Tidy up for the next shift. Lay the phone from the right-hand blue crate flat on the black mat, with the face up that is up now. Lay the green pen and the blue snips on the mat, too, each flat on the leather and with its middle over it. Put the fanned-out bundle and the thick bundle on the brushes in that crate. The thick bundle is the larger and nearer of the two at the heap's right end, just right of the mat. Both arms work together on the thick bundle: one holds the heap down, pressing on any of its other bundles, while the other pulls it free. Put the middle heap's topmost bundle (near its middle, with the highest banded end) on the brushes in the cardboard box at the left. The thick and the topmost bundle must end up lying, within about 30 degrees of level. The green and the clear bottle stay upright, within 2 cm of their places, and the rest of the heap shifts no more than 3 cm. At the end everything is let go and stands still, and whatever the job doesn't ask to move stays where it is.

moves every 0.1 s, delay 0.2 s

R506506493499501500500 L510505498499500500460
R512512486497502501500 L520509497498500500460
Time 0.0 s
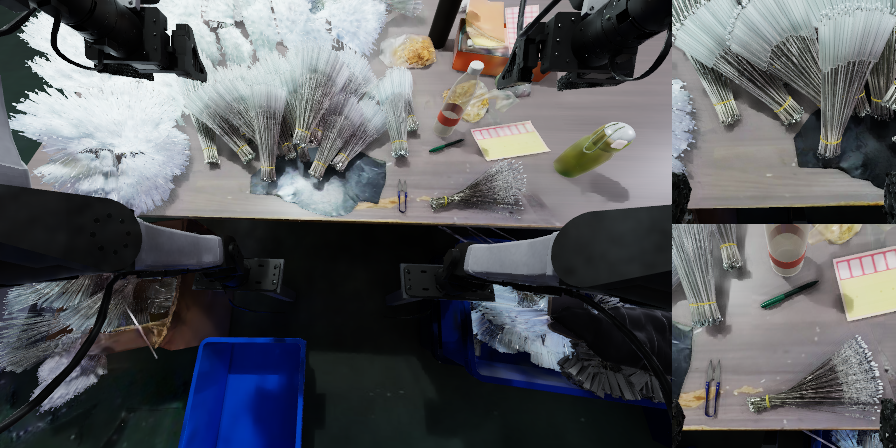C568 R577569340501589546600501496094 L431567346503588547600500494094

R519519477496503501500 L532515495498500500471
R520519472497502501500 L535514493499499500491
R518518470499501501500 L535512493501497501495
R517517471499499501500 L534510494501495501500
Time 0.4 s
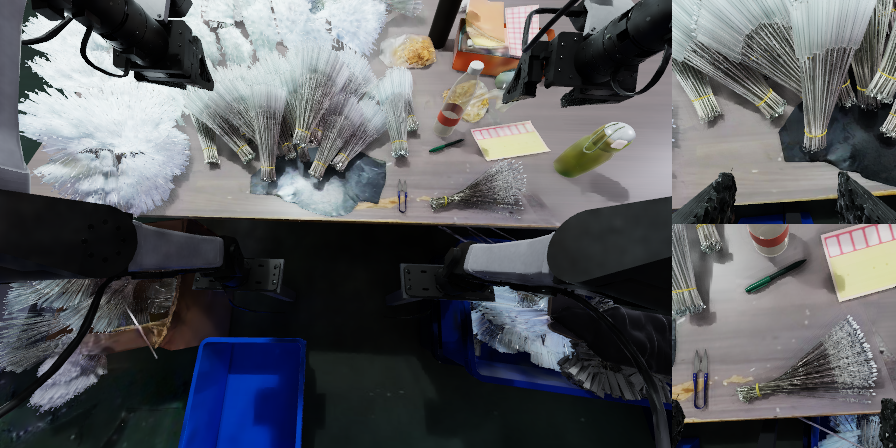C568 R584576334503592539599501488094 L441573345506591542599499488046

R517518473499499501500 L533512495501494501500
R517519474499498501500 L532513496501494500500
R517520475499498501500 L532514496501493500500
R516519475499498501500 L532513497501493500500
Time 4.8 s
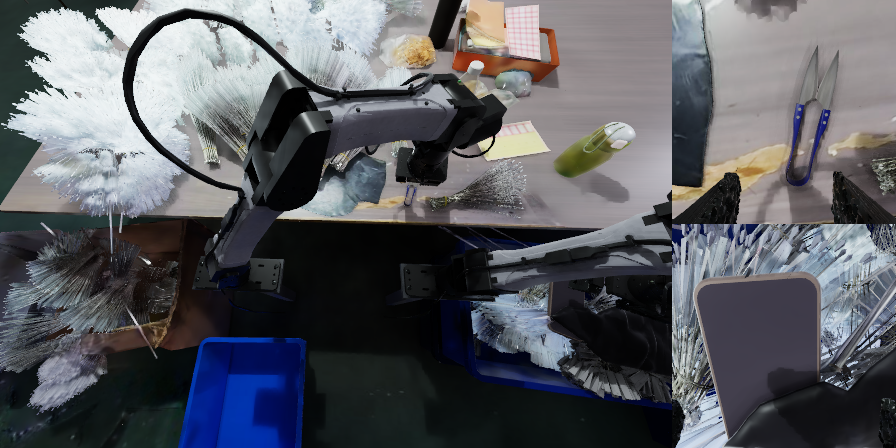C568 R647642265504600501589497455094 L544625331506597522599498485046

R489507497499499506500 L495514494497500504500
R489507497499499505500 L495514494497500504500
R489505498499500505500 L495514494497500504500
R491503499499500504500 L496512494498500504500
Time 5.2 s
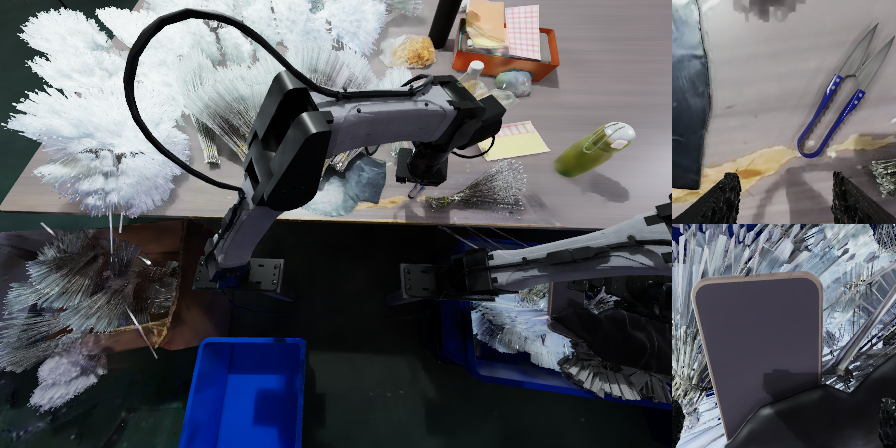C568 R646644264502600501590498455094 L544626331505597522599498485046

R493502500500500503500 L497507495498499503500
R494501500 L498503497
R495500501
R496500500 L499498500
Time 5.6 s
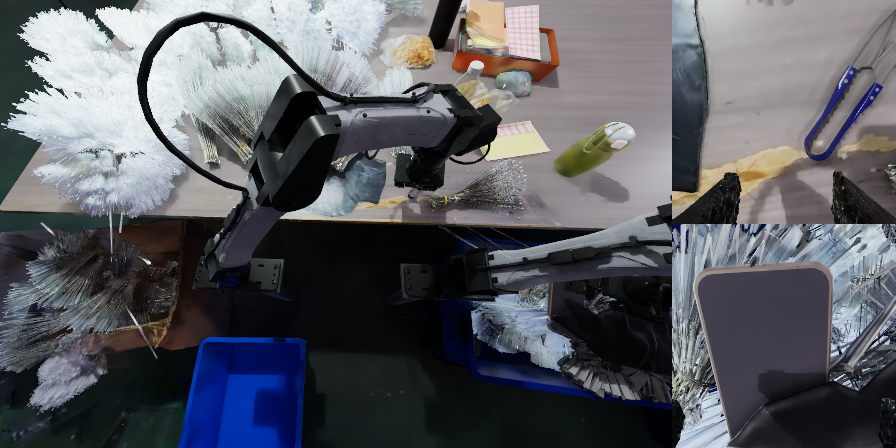C568 R645644264500600500590500456094 L544629329503598520599500485046

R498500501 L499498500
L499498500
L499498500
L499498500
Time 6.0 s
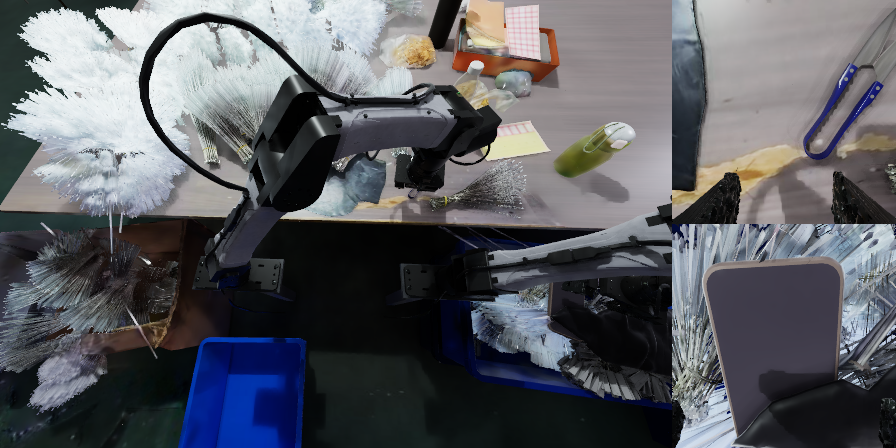C568 R644644264499600500590501456094 L544629329503598520599500485046

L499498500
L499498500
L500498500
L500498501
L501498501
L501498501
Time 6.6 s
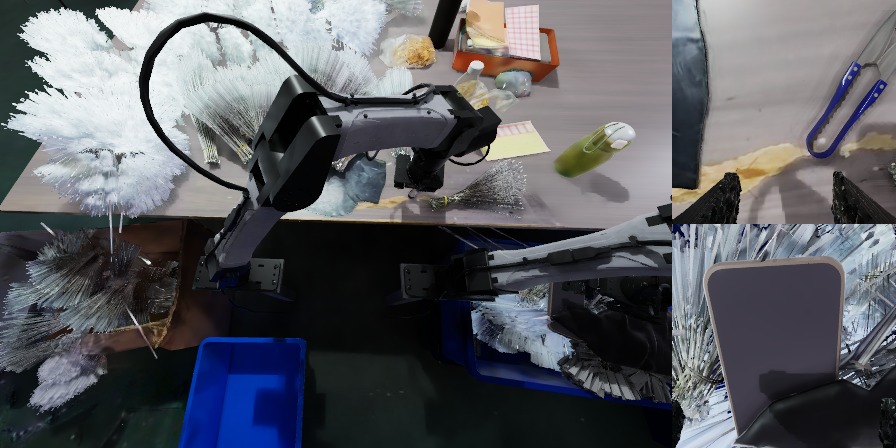C568 R644644264499600500590501456094 L543629329502598520599501485046

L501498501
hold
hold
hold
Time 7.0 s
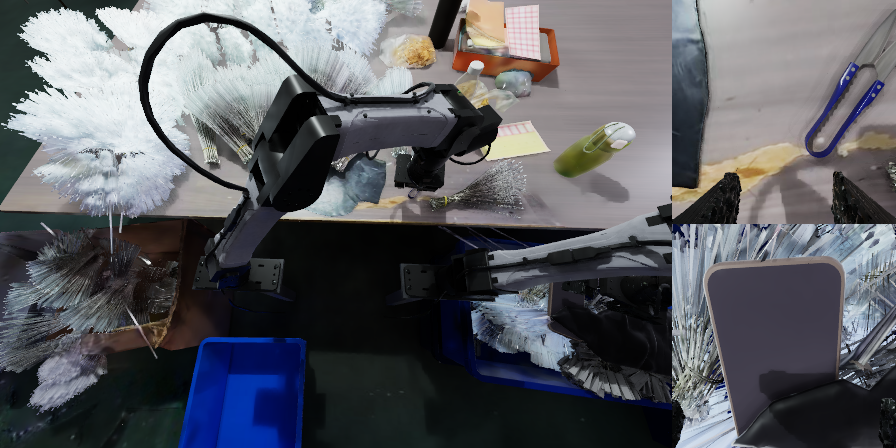C568 R644644264499600500590501456094 L544629329503598520599500485046

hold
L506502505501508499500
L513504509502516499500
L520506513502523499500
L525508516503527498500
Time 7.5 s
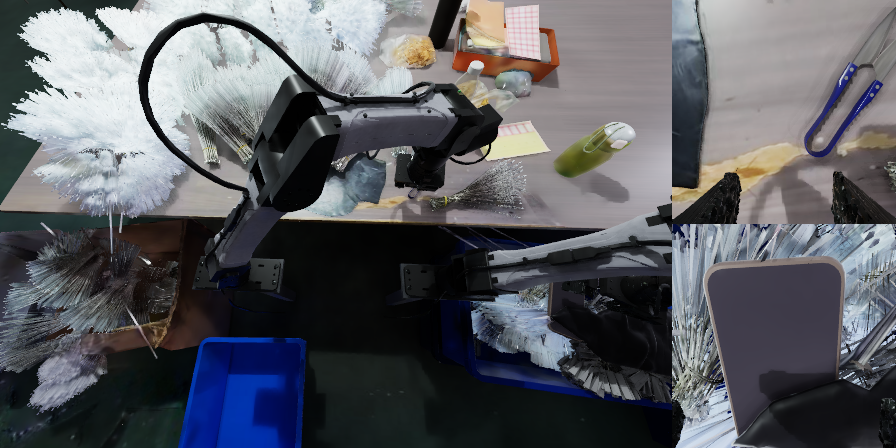C568 R644644264499600500590501456094 L544628330503598520598501482046

L526509517503529498500
L526508518503530497500
R501508501500499500500 L526506520503529496500
R502516502500497500500 L524506520503529496500
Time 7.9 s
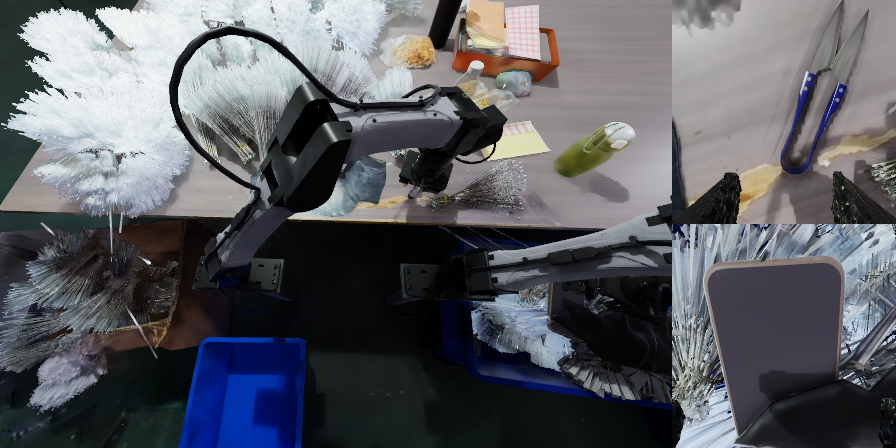C568 R644644264499600500590501456094 L550631332507598519591502458046

R503522502500496500500 L519510517503522496500
R506524502500495499500 L515513513502515496500
R508516501500496497500 L512511510502509496500
R509513501499497496500 L509513509502505497500
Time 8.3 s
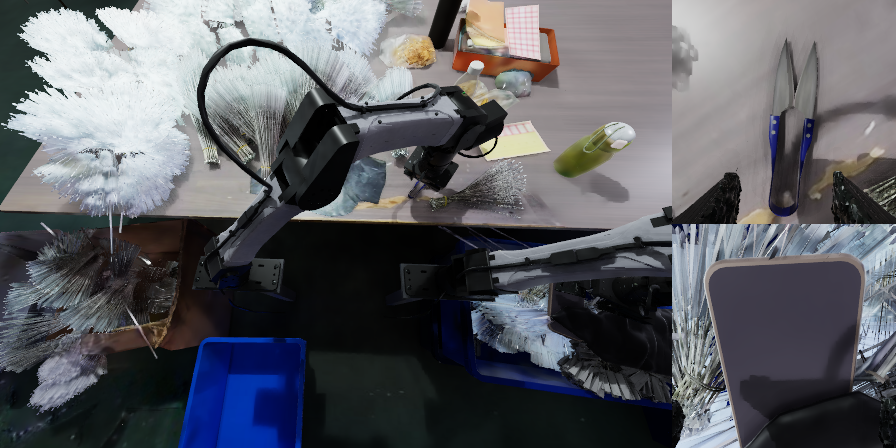C568 R642650264495600501590504457094 L554633335512598519580502440046

R509512501499498496500 L507515508501503497500
R508511501499498497500 L505515507501502498500
R507511501500498497500 L503516507
R506511502500498497500 L502517506
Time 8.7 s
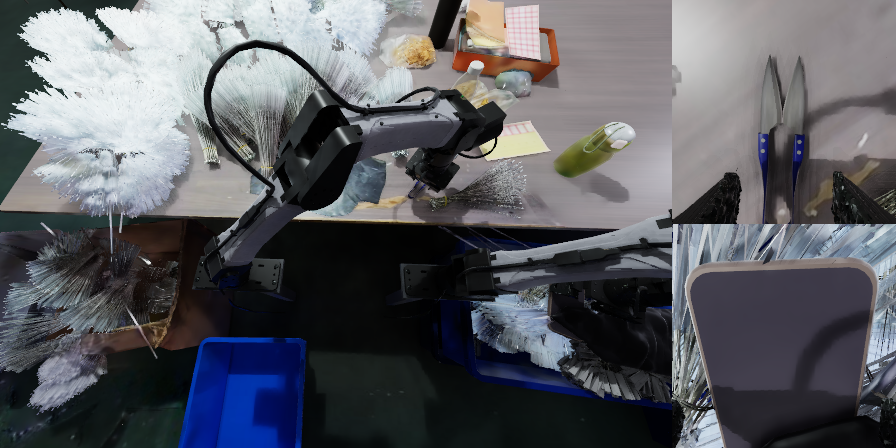C568 R643653264497600500590503457094 L556635336514597519579501438046

R506510502500498498500 L502516506
R506510501 L502517506
R506510501 L502517506
R507508501500498497500 L502516506
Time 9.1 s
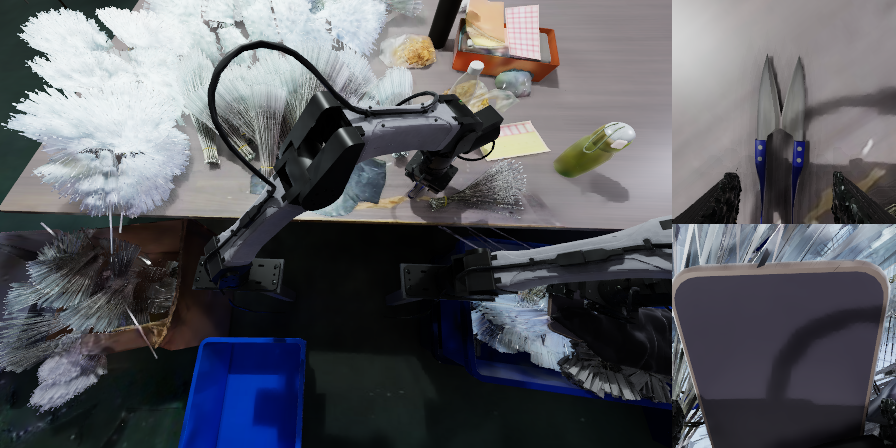C568 R643656264496600500590504457094 L556637336513597519578501438046

R506507501500498497500 L502515506
R505505502500498498500 L502512506
R505504501 L502511506
R505504501 L502510506
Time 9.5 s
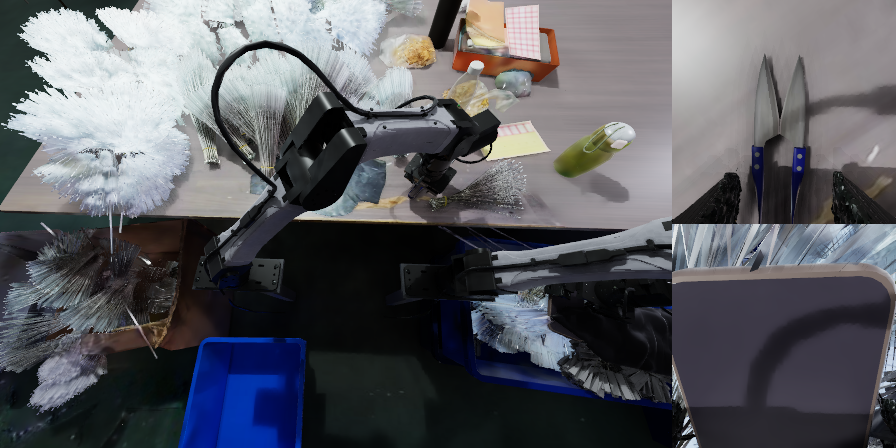C568 R643657264497600500590503458094 L556639336513597519578501438046

R505504501 L501510506
R505504501 L501510506
R505503501 L501509505
R505503501 L501505505
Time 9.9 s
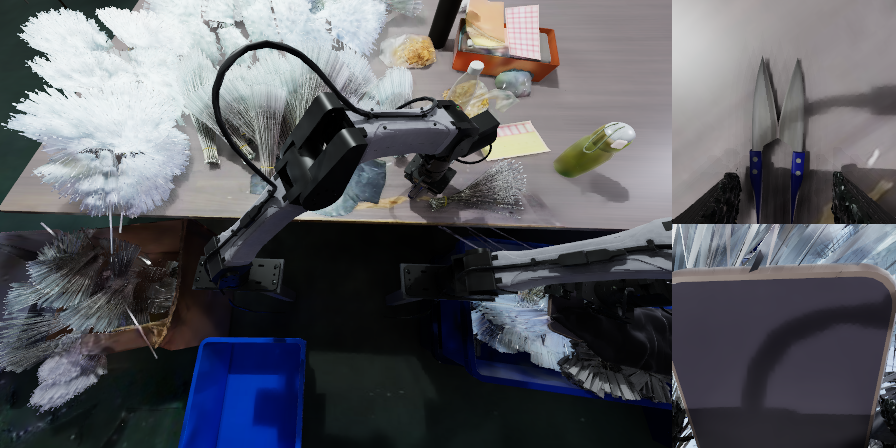C568 R643657264497600500591503458094 L556640336514597519578501437046

R505503501 L500504502
R504503501 L499504500
R503502502 L498504499
R503502502 L497504499
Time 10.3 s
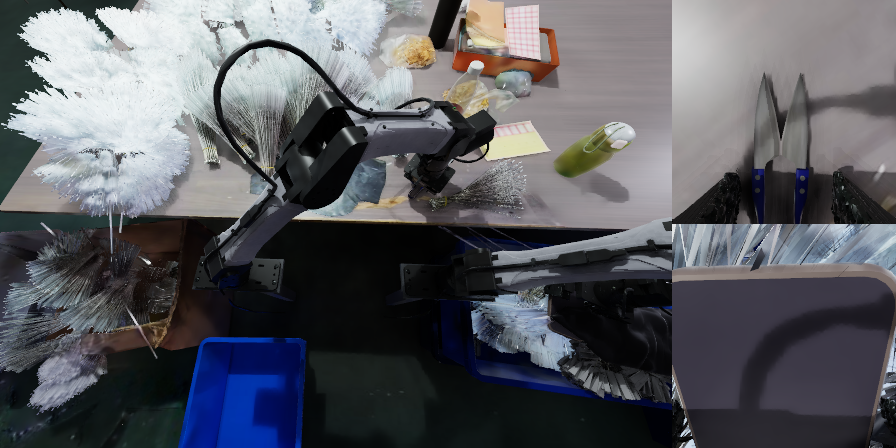C568 R643657264497600500591503458094 L557640338516597520577500437046

R503502502 L497504499
R503502502500500499460 L497504499499500501460
R503502502500500499460 L497504499499500501460
R500501503501500500460 L496504498499500502475
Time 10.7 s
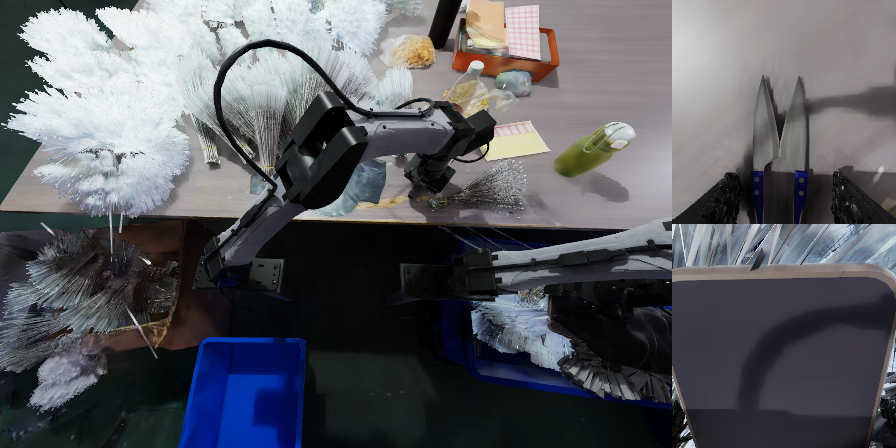C568 R644657263499600499591501459078 L558640338517596520577500437025

R500501503502500500460 L496504497499500502484
R500501503502500500460 L496504497499500502484
R500501503 L496504498499500502484
R500501503 L496504498
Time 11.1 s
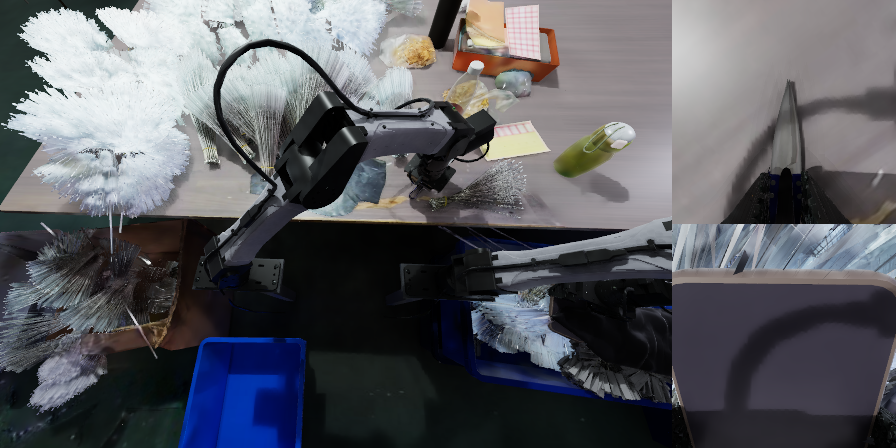C568 R644657263498600499591501459078 L558640338517596520577500437017

R500501503 L496504498
R500501503 L496504498
R500501503 L496504497
R500501503 L496504497
R500501503 L496504498
R500501503 L496504498
R500501503 L496504497
R500492503 L496493498
R500482503 L496483498
R502470508 L494463497499500501490
R504459512 L494443497
R508446521 L485436496501497498490
R512436528 L476437494501494497490
R508430532501502496490 L468446491501488498490
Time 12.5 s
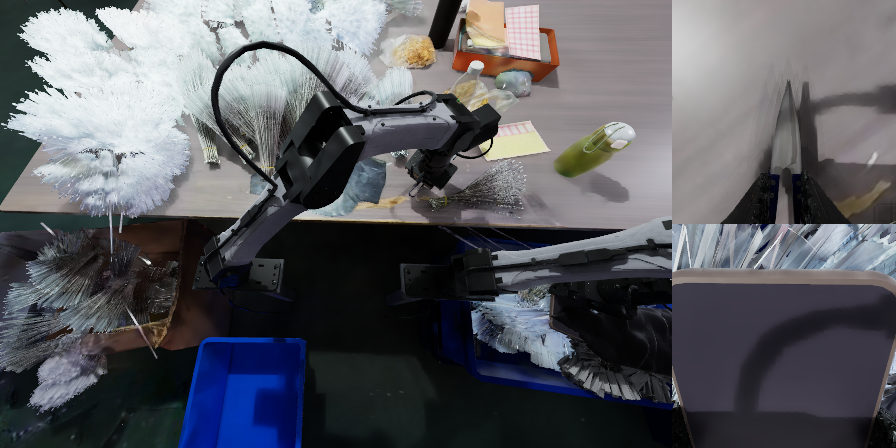C568 R644655265495600499592504461078 L557634338515597520577501436017

R506427538503503493490 L470447493502483496490
R495433529502505495490 L477450495503480494490
R482440520501507499490 L475456496503478495490
R476443518500507500490 L472459497504477496490
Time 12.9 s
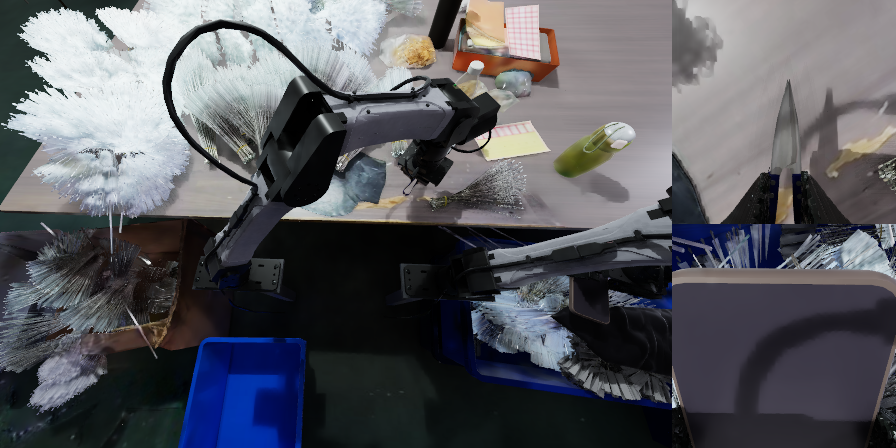C568 R648640276499600500593501464078 L548629334512598518583501444017

R475443517500507499490 L470460497505478497490
R476440520500506498490 L468459497505477496490
R476440519500507497490 L467459497506477496490
R476444517500507498490 L468461498506478496490
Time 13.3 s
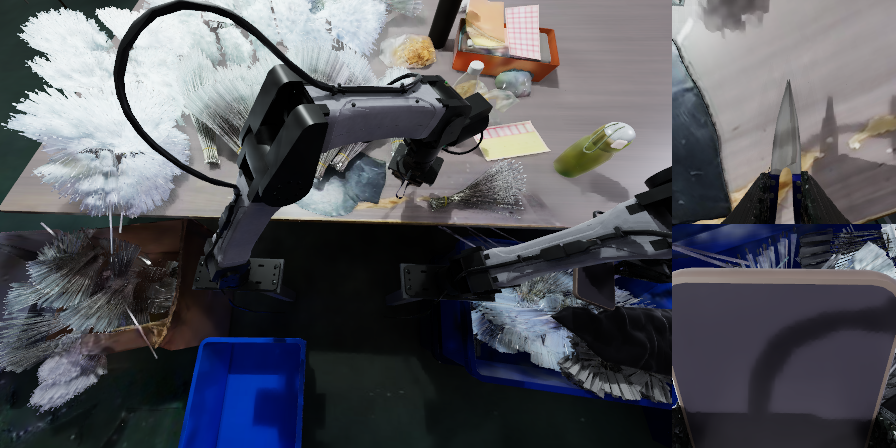C568 R641630282497600500592503462078 L541627332507598519591501459017

R472446518499507498490 L465461498506476496490
R469448519499507498490 L460463497506473496490
R475456512500507498490 L467465499506478496490
R473458512500507498490 L465464499507477496490
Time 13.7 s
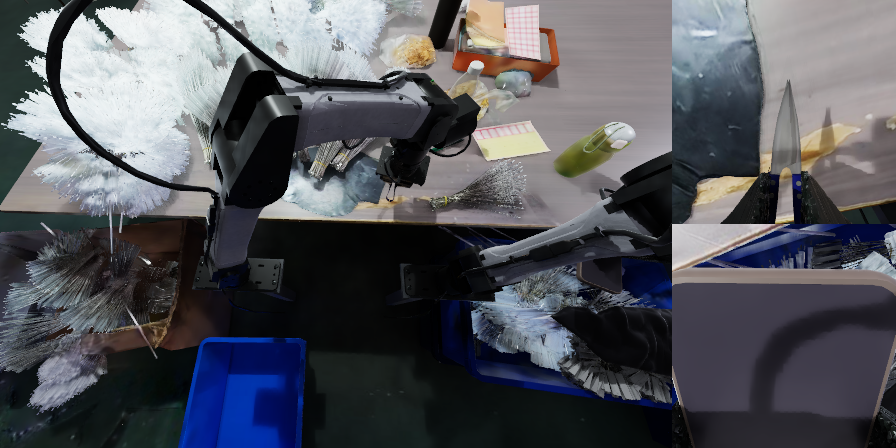C568 R636620290497600500592503461078 L531624329502598519597502477017

R470459514500508498490 L462465498507475496490
R465459519500507497490 L454467497506471497490
R461458524500506496490 L451467497506469497490
R460462522500508496490 L451468498507468498490
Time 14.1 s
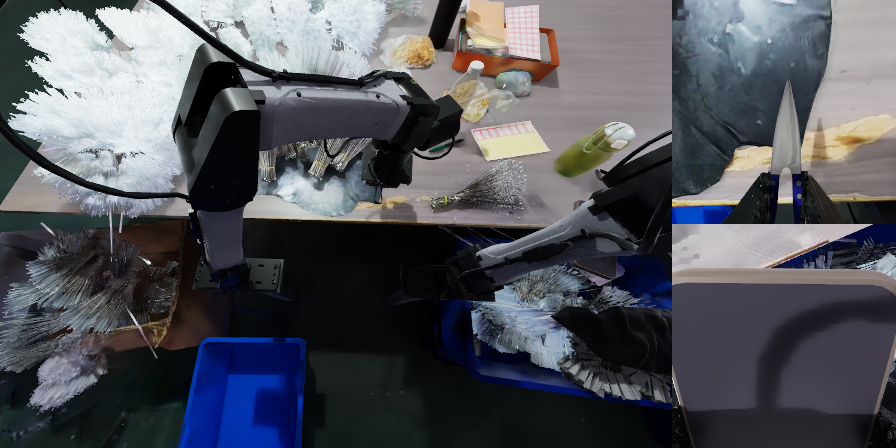C568 R628615296495600499591504460078 L521622326498598520600502497017

R459468520500509497490 L451471497506468499490
R459474519500510497490 L451473498506469499490
R458478518500510498490 L449475499506470500490
R456482516500510498490 L447477501506471500490
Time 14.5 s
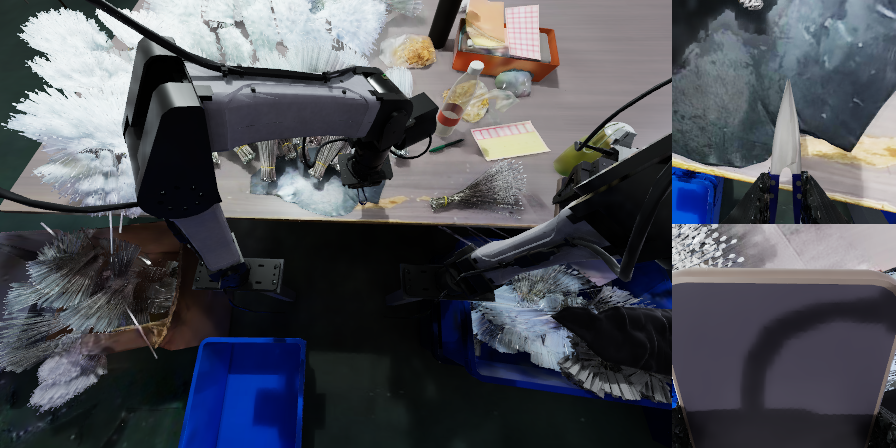C568 R618609307497600500592502460078 L508620325493598520597502524017

R455484515499510499490 L446478502506472500490
R455486514499510499490 L445481505506472500490
R457486513500510498490 L446483506506473501490
R458487511500511498490 L449487508506472501490
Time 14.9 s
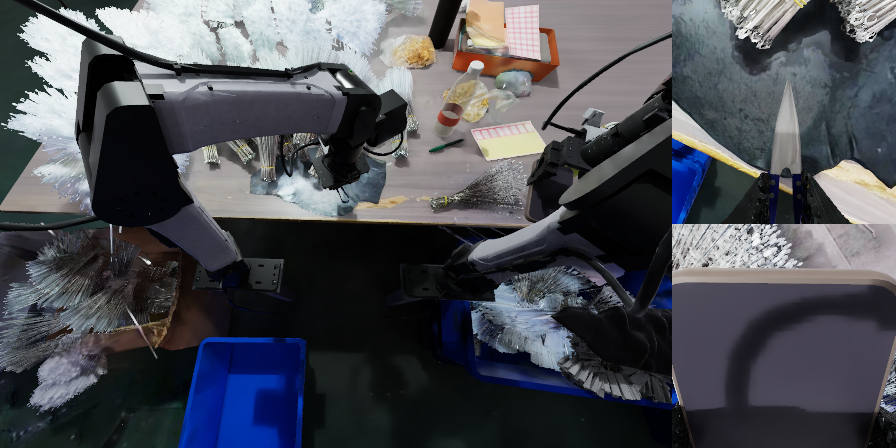C568 R606608317498600499591502459078 L494619326488598518587502548017

R458487510500511498490 L451490508505472501490
R459488510500511498490 L456495508505473501490
R459489509501511498490 L462498508506475501490
R460491507501511498490 L472504507507483500490
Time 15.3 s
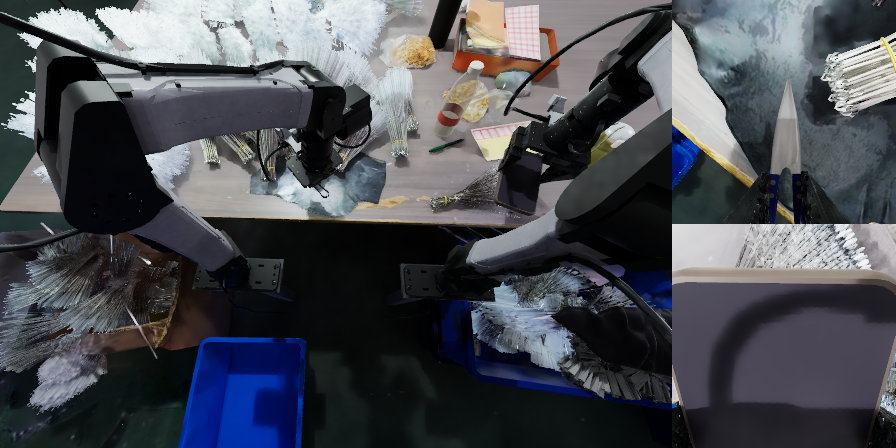C568 R593608325498600498591501458078 L480622329482598512571505570017

R460492507501511498490 L479508508508489499490
R461493508502511498490 L488509508509494498490
R462494510502511498490 L494507510510496498490
R463496511502511498490 L499504511510498498490
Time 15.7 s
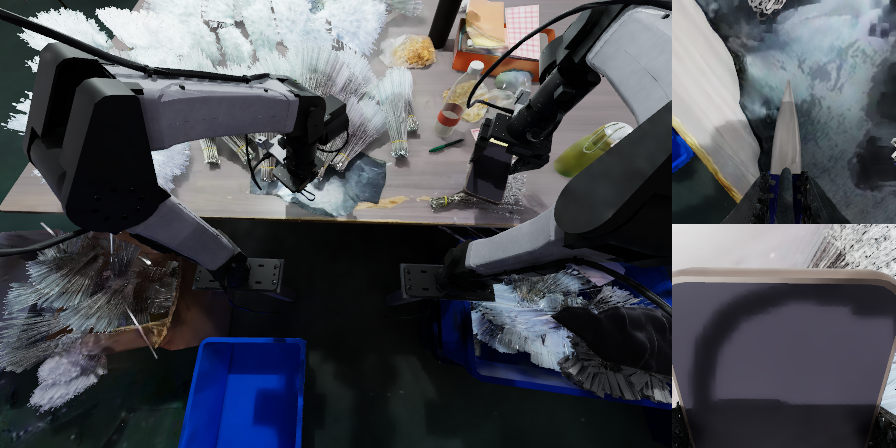C568 R579609330498600497590501457078 L471630328478597507561508579017

R463499512502511498490 L500503511509498498490
R463500512502511498490 L499502511508498499490
R464500513503511498490 L498502509507498500490
R464499513503511498490 L498502508506498501490
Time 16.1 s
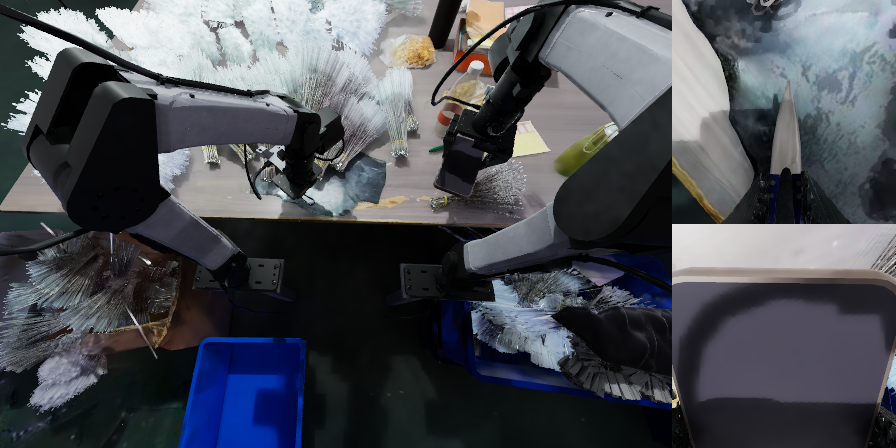C568 R565611334499600496589499455078 L472635328481598510561504579017

R464499514504510499490 L497502507506498501490
R463498514504510499490 L497500507506498501490
R463497516506510499490 L497499507505498502490
R462496516506510499490 L497496508505498502490
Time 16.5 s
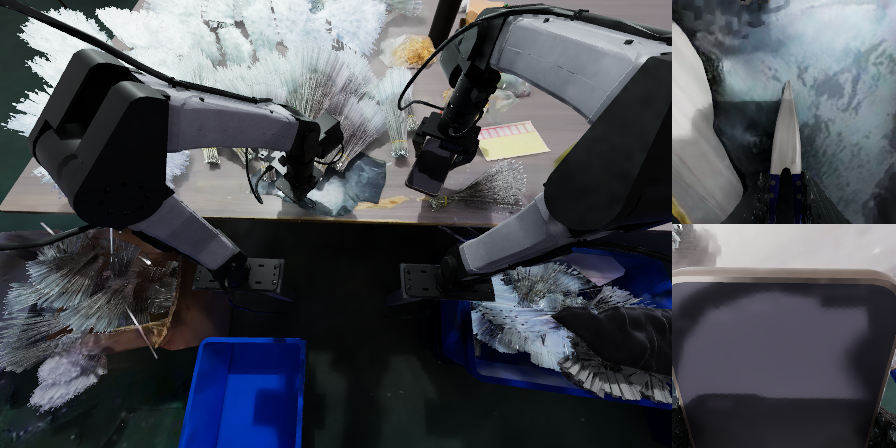C568 R552615337500600493588497453078 L472639329482598511561502579017

R461496515506509500490 L497497507505498502490
R461498514506509500490 L497497508505498502490
R461499513506509500490 L497497507505498502490
R462501512506509500490 L496497507505498502490
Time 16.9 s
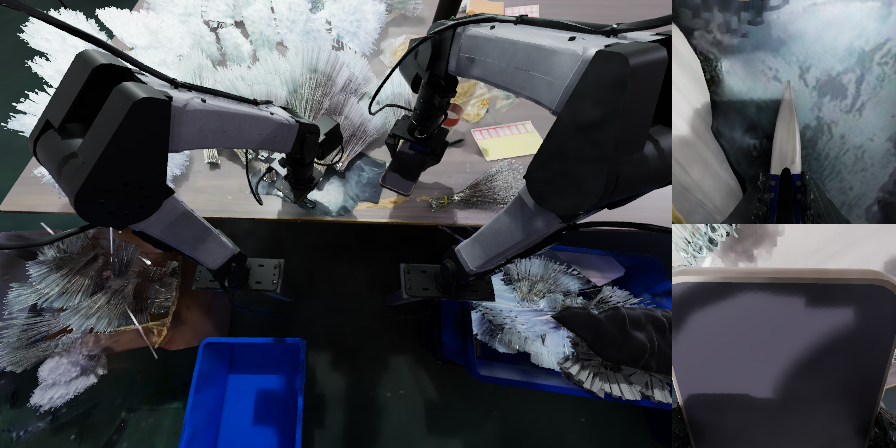C568 R538619339501600494587496451078 L472639329482598511561502579017

R462503512506509501490 L496497506505498502490
R467506511506509501490 L496497506505498502490
R472508511506508501490 L496497506505498502490
R480509511506508501490 L496496506504498503490
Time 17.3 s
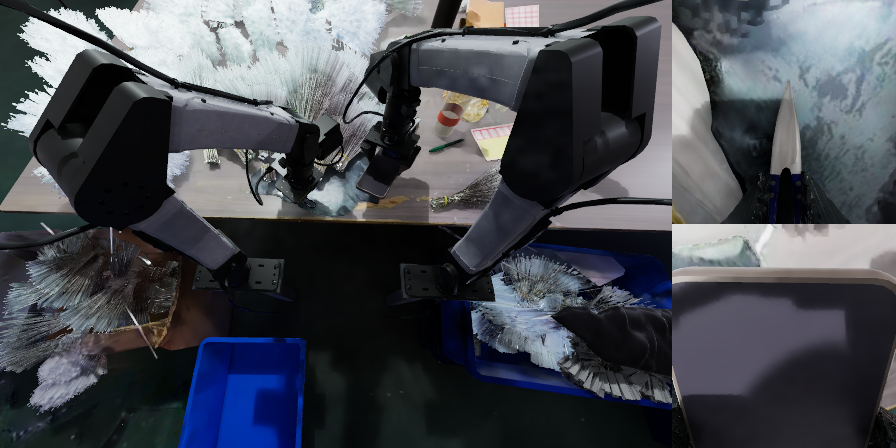C568 R526626340501600494586496449078 L472640329482598511561502579017

R487511510505507501490 L496496506504498503490
R494511508504506501490 L496495507505498502490
R499512504503505500490 L497495508505498502490
R500506502503504500490 L497495507505498502490
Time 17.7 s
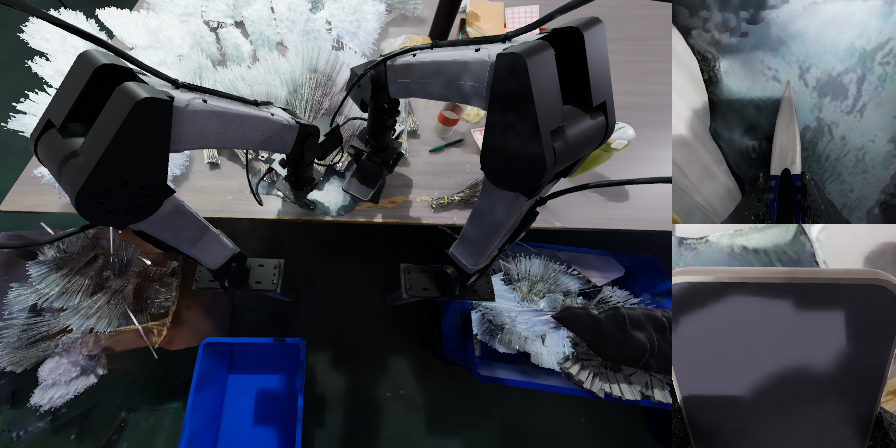C568 R521632343500600497585498447078 L472640329482598511561502579017

R500503502503504500490 L497495507505498502490
R500502502503504500490 L497495507505498502490
R501501502503503500490 L497495507505498502490
R501501500502503499490 L497495507505498502490
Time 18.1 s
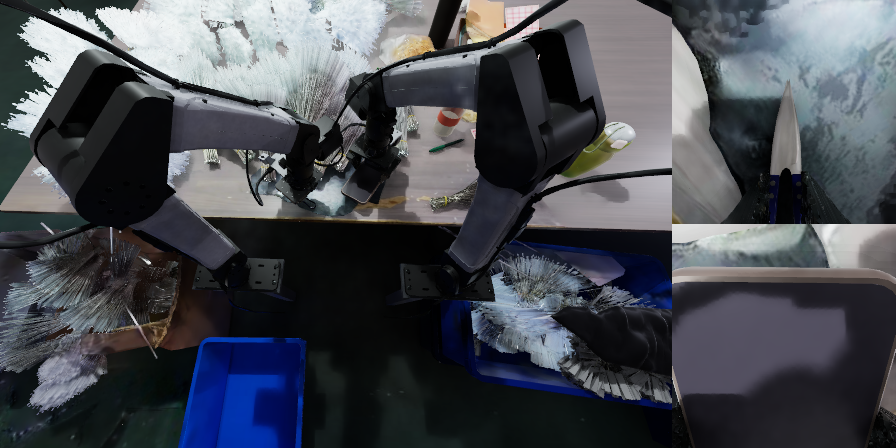C568 R520636343500600497584499446078 L472640329482598511561502579017

R501501501502503500490 L497495507505498502490
R501499501502503500490 L497495507505498502490
R502500500502503499490 L497495507505498502490
R502500500502503499490 L497495507505498502490
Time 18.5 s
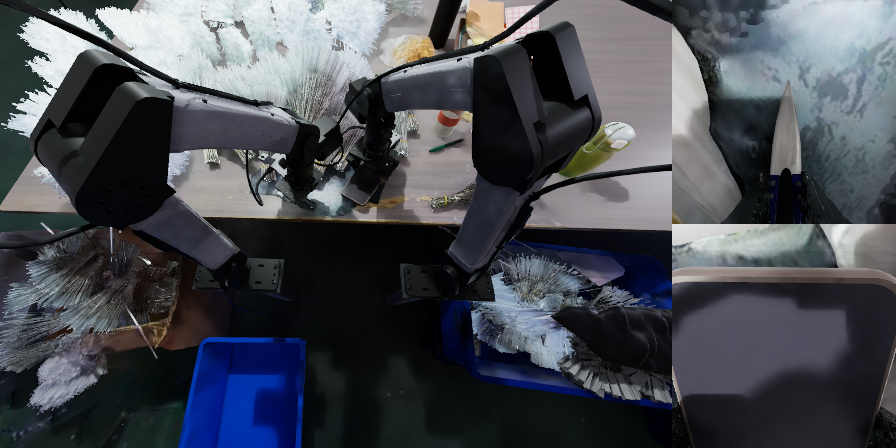C568 R520639343500600498584499446078 L472640329482598511561502579017

R502499501502503499490 L497495507505498502490
R502498500501503499490 L497495507505498502490
R502497501501503499490 L497495507505498502490
R501496501502503499490 L497495507505498502490
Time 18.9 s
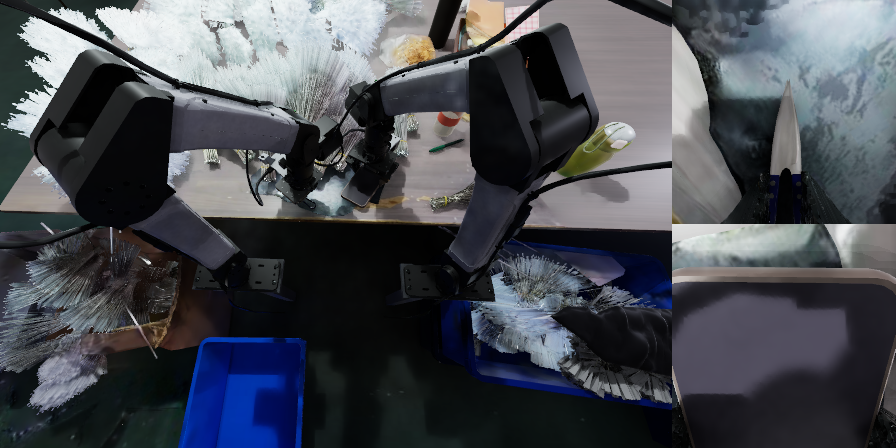C568 R520640343500600498584499446078 L472640329482598511561502579017

R501497501501503499490 L497495507505498502490
R502497501501503499490 L497495507505498502490
R502497501502503499490 L497495507505498502490
R502496501502503499490 L497495507505498502490
R501497500 L497495507505498502490
R501497500 L497495507505498502490
R501497501 L497495507505498502490
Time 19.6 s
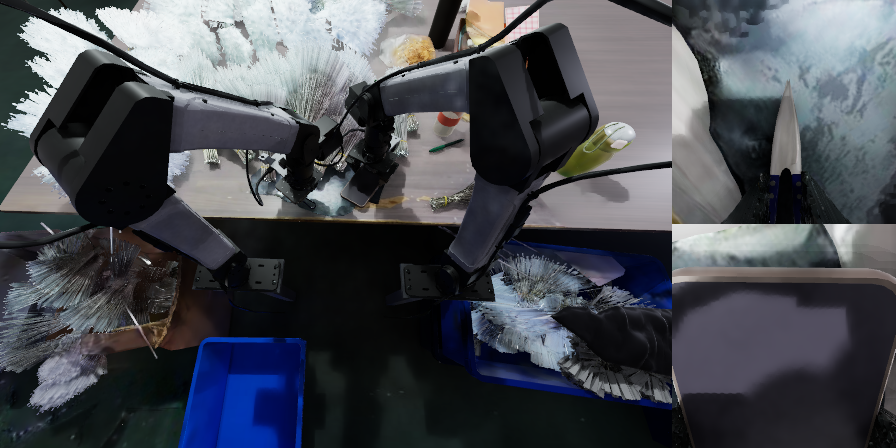C568 R520640343500600498583499444078 L472640329482598511561502579017

R502497501 L497495507505498502490
R502497501 L496495507505498502490
R502497501501500500514 L496495507505498502524
R502497501501500500513 L496495507505498502524
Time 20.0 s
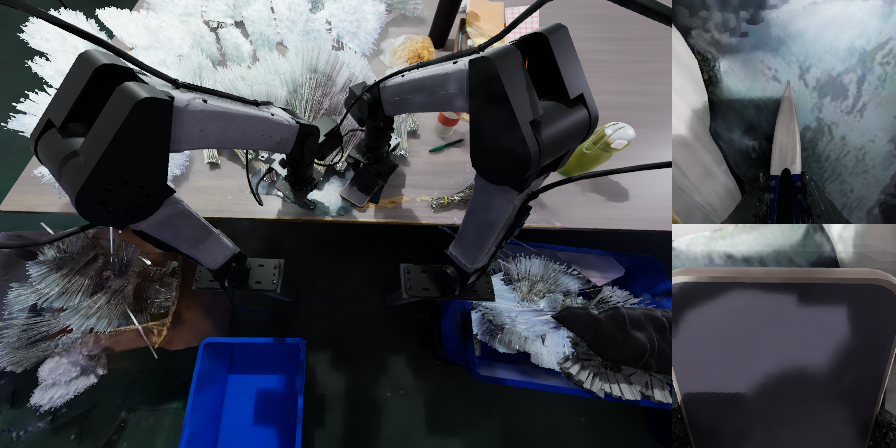C568 R520640343500600498582499443078 L472640329482598511561502579017

R502497501501500500512 L497495507505498502520
R500497502 L502496514508498500500
R500497502 L502496514508498500500
R500497502 L502496514508498500500
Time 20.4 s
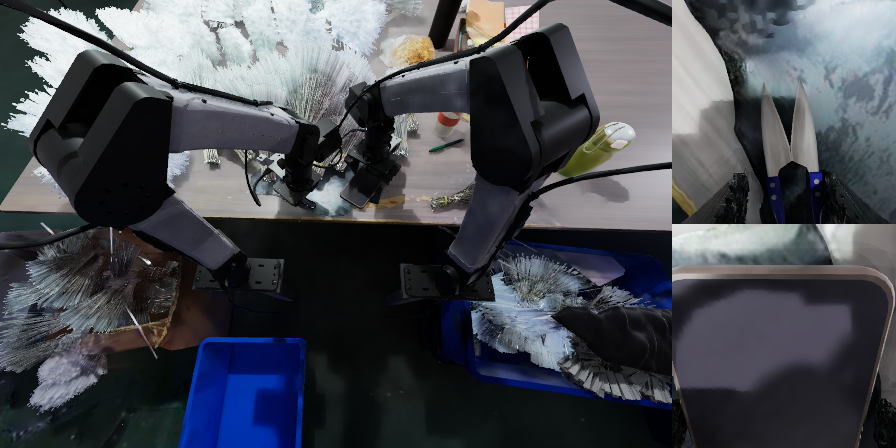C568 R520640342500600497582499443089 L470640327479597508561506579039

R500487502 L502485514508498500500
R500476501 L502474514508498500500
R501456500 L503454515508498500500
R502438500 L504434517509498499500
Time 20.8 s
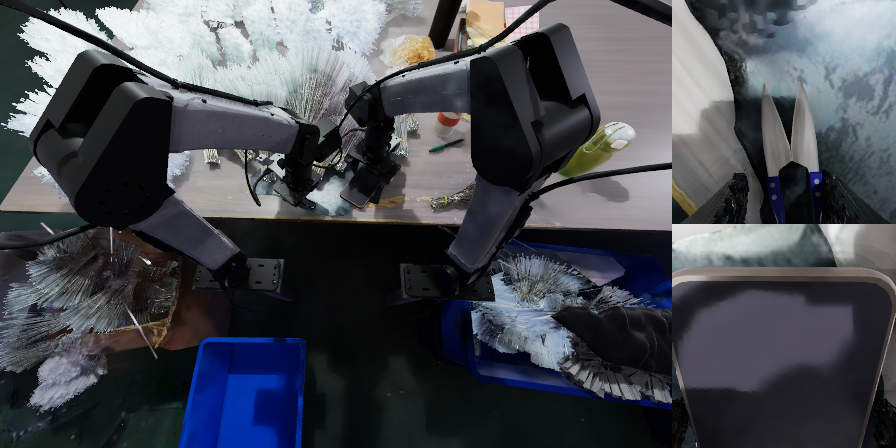C568 R520639343499600499582500443089 L470639327479597508561506579039

R512432500501502498500 L499430513509505501500
R524435495500504496500 L491436506508511503500
R538452491501510492500 L486448500507518506500
R547465492504515489500 L487454500508523507500
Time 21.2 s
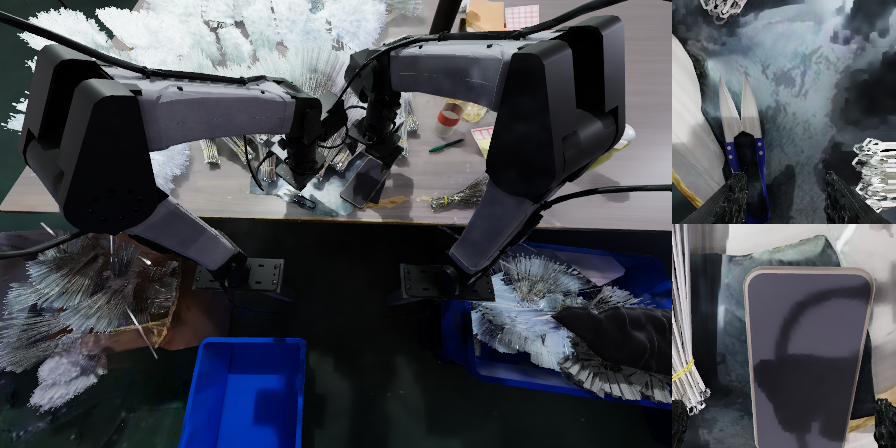C568 R519621346496600505582506443089 L475626333485597516563497577039

R551477494506518488500 L490454504510526507500
R553483496508519488500 L493452507511527505500
R556490498508520488500 L495452509512528505500
R556492502509521488500 L496453510512529504500
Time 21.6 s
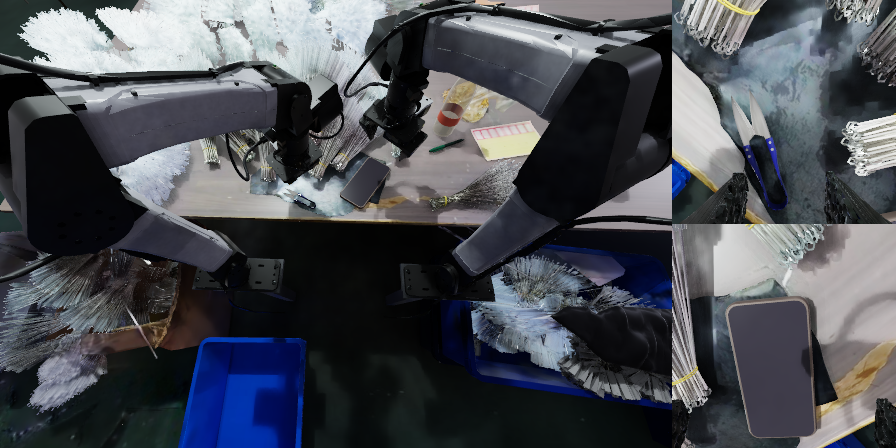C568 R532612346503599513572506431089 L473618333485596523579497562039

R553494507511521488500 L495456511513529504500
R551495512512520489500 L496457512513529504500
R549498516510520489500 L498458516514529503500
R549500520509519490500 L498460519515528502500
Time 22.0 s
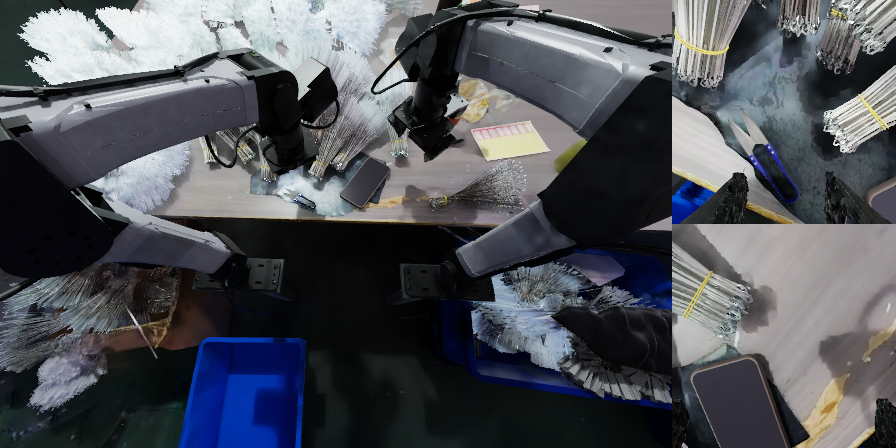C568 R547611346516597518557506418089 L473612334490595531593497537039

R546503522508519490500 L500463524516528501500
R544508522506518490500 L502465526516528500500
R538513521504517491500 L504470528515529499500
R535517520503517491500 L506476528514530498500
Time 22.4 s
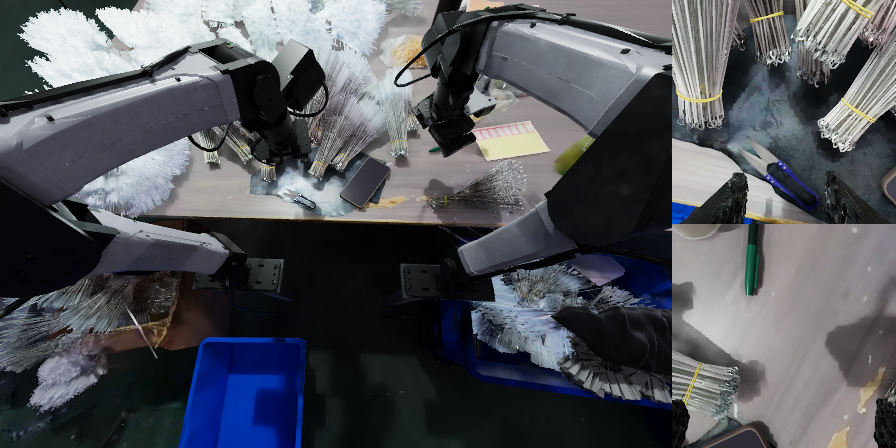C568 R561610351527594523541510409089 L471607339496592539599500512039

R530517518502514492500 L508480526514531498500
R526516516502512493500 L510481525515531498500
R522516514501508494500 L512479524515529497500
R519516512500505495500 L512478523515525496500
